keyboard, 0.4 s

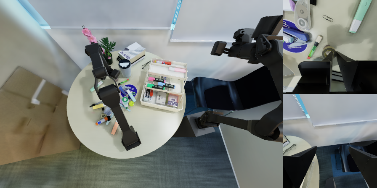R 454 366 433, 10 64 76, 99 2 -15, 86. L -229 576 416, 4 100 9, -89 -1 45, 7. Camera 652, 1 91 42, 100 -1 0

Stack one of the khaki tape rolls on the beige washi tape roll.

L> d10 f2 w10 e2 x7
